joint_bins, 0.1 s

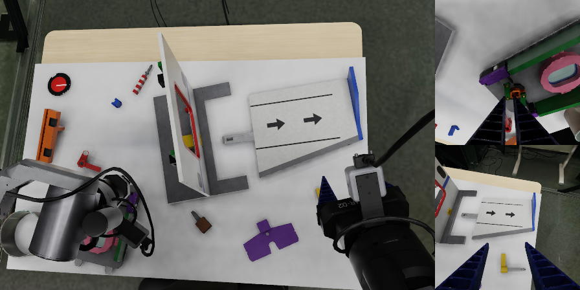R joints 49 -63 -1 -138 -14 20 -56, 243 -320 200, 72 19 -67, 26 -97 0, 57. L joints -58 37 -97 -112 36 80 115, 208 131 49, 10 13 -99, -77 64 1, 14. Camera 155 -203 856, 21 13 -97, 3 -99 -13

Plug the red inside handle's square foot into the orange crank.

128 128 128 128 128 128 128 142 126 137 134 124 134 127 127 51
